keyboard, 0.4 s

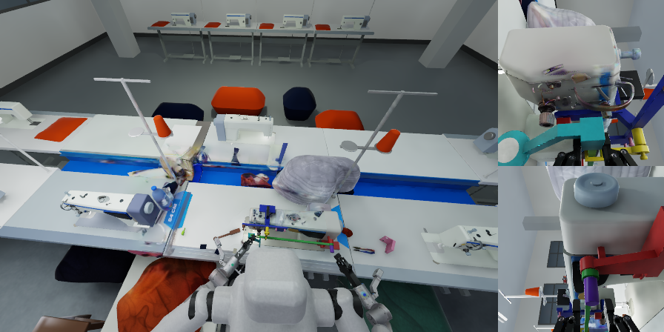R 447 1033 249, -40 -1 92, 0 100 1, 26. L 15 1033 347, 65 0 76, 0 -100 -1, 22. Camera 1210, 0 77 64, 100 1 0

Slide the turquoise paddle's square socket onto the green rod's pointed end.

R> x1 L> d6 s1 k1 x12
